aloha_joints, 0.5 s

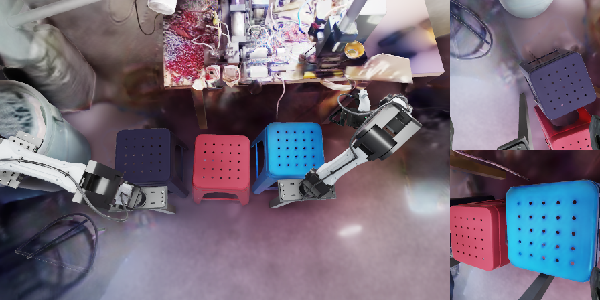R joints -50 112 66 -54 -32 -44, 258 -476 30, 30 45 -84, -6 -87 -49, 98. L joints 70 80 92 -85 2 4, 99 563 268, 14 25 -96, 91 -42 2, 98. Camera -117 11 1087, 26 -2 -97, -6 -100 1
[1.219, 1.397, 1.600, -1.486, 0.043, 0.072, 1.00, -0.866, 1.949, 1.148, -0.945, -0.555, -0.775, 1.00]

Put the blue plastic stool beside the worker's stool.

[1.700, 1.431, 1.542, -1.534, 0.002, 0.010, 1.00, -1.062, 2.604, 1.389, -0.895, -0.672, -1.038, 1.00]
